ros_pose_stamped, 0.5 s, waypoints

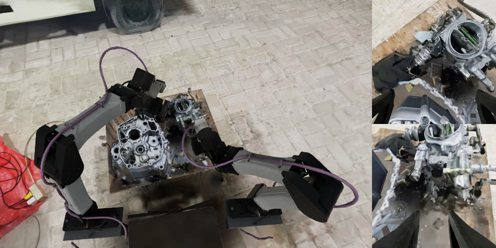R 285 -108 112, 76 31 -57, 38 -92 1, 32. L 398 46 183, 44 -33 -83, -51 -86 8, 90. Camera -118 -36 872, 52 -4 -85, -7 -100 0
right_pose: {position: {x: 0.2849, y: -0.1082, z: 0.1116}, orientation: {x: -0.870, y: -0.175, z: -0.454, w: 0.084}}
right_gripper: {position: 0.0325}
left_pose: {position: {x: 0.3976, y: 0.0456, z: 0.1835}, orientation: {x: 0.926, y: -0.244, z: 0.266, w: 0.111}}
left_gripper: {position: 0.0896}

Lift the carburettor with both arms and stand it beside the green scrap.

right_pose: {position: {x: 0.2989, y: -0.1204, z: 0.1302}, orientation: {x: -0.865, y: -0.113, z: -0.485, w: 0.063}}
right_gripper: {position: 0.0316}
left_pose: {position: {x: 0.4190, y: -0.0129, z: 0.1644}, orientation: {x: 0.907, y: -0.294, z: 0.268, w: 0.134}}
